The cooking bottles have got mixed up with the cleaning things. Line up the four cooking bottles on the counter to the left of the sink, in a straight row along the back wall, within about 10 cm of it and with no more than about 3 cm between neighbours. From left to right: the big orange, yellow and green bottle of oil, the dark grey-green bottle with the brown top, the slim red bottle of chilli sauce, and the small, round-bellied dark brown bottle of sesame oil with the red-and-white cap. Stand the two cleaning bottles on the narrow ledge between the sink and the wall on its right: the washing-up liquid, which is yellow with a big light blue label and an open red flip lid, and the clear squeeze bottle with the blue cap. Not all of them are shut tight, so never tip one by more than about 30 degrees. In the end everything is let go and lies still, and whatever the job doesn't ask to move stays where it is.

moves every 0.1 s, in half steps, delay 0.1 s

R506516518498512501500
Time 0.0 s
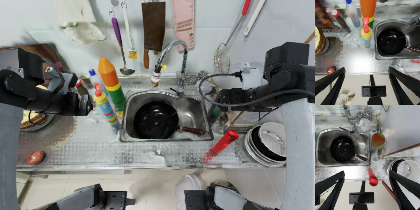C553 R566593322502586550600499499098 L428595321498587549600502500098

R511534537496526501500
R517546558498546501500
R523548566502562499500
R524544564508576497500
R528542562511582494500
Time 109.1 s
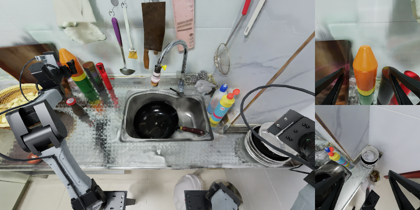C553 R594580285560564547562500422097 L373607401484502599599499516097

L531498367505502509500
L530512366503500510500
L526534366500500507500
L524552370498500507500
L520568379494500505500
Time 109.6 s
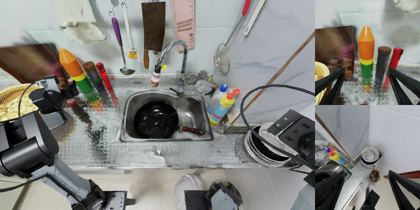C553 R594580285560564547562500422097 L377623373480506598598499520097

L519578384494500505500
L520586399492500503500
L522600410490500503500
L516594442488502501500
L513594465487502500500
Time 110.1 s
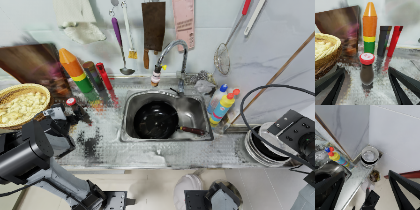C553 R594580285560564547562500422097 L381648351475515596597498525097

L503554500494504502500
L496528524498504504500
L492500526502504506500
L488472527509504511500
L488460524510504513500
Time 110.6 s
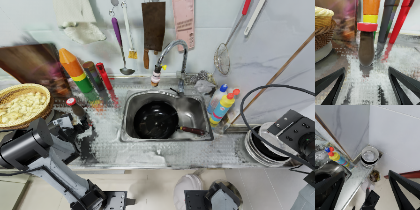C553 R594580285560564547562500422097 L382661349476523594597495526097

L490462523510504513500
L491464522509504511500
L491464522509504511500
L491464522510504510500
L491464522510504510500
L491464522509504511500
L491464522509504511500
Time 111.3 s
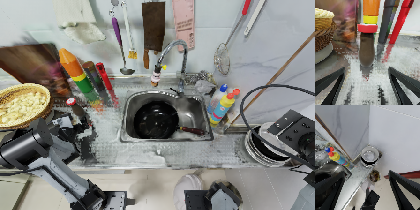C553 R594580285560564547562500422097 L381660349476523594597496526097

L491462522509504511500
L491462522509504511500
L491462522510504510500
L491462522510504510500
L491464522510504510500
L491464522509504508500
L493464520507504510500
L491464522507504510500
L491464522509504508500
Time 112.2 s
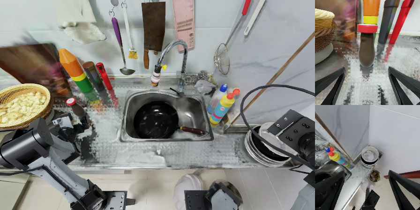C553 R594580285560564547562500422097 L381661349476523594597496526097

L491462522510504510500
L491462522510504510500
L491462522510504510500
L491462522510504510500
L491462522509504508500
L495470516506504508500
L499478508505502506500
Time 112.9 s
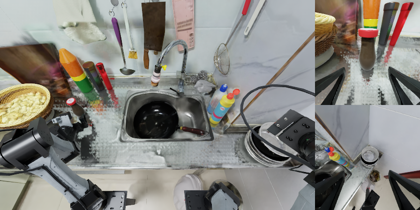C553 R594580285560564547562500422097 L380658351476520595597497525097

L500480507504502505500
L500482507504502505500
L499482506504502505500
L498482507504502505500
L498482507504502505500
L493470523503502508500
L486458541505500509500
L482472559503500508500
L480490569502500506500
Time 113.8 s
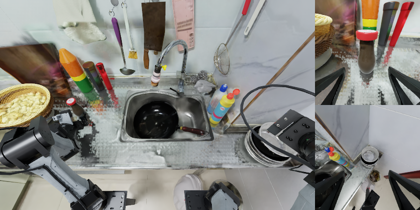C553 R594580285560564547562500422097 L380656356477520595597498524097

L479506567
L482518562
L484510548
L487498538
L490496526
